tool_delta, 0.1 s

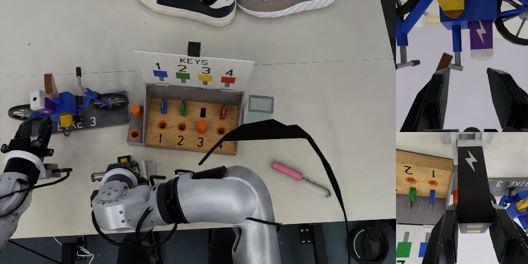R -141 689 121, -8 86 50, -99 0 -16, 26. L -323 691 213, 2 37 93, -98 21 -6, 36. Camera 835, 0 96 27, 100 0 0

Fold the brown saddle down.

R500500500500500500474 L483475494507480511464
